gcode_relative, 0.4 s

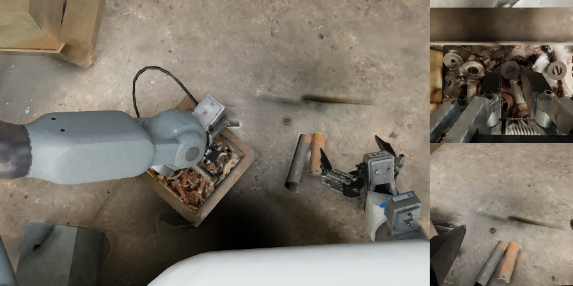R 311 -213 231, 81 13 -57, 16 -99 1, 101. L 362 39 53, 18 -17 -97, -68 -73 0, 19. Camera 106 40 1189, 22 -1 -98, -6 -100 0

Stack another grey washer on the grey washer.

T2 G91 G1 X8.1 Y25.5 Z62.9 A0.2 B0.2 C0.3 S15.0
